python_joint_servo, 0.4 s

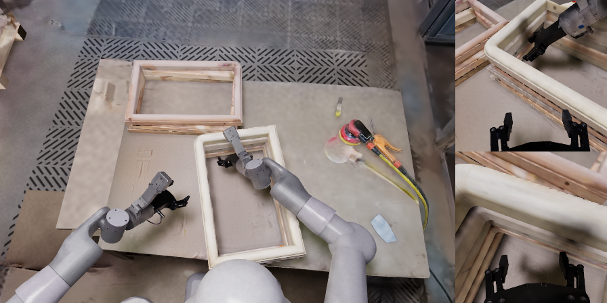R joints 59 17 -73 -73 77 41 -23, 587 50 123, 56 40 -73, 58 -81 1, 71. L joints -78 94 94 -130 -77 24 -5, 392 210 251, 61 -52 -60, -65 -76 0, 70. Camera 64 34 1314, 41 2 -91, 5 -100 0
right.servo_j([1.034, 0.296, -1.275, -1.266, 1.341, 0.721, -0.401])
right.gripper.move(0.071)
left.servo_j([-1.362, 1.636, 1.638, -2.267, -1.348, 0.415, -0.093])
left.gripper.move(0.070)

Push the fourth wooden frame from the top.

right.servo_j([0.977, 0.199, -1.307, -1.046, 1.210, 0.633, -0.258])
left.gripper.move(0.071)
